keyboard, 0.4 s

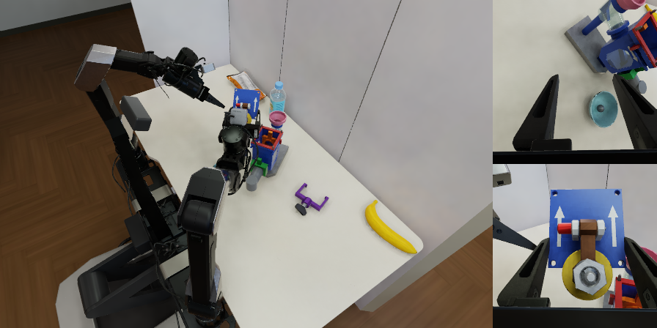R -5 586 694, 15 -12 98, 99 1 -15, 80. L -94 634 793, 79 61 -3, 34 -48 -81, 58. Camera 831, 0 77 64, 100 0 0

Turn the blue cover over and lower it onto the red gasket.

R> d4 s16 i4 l1 x41 L> d22 r4 s6 k10 q4 l5
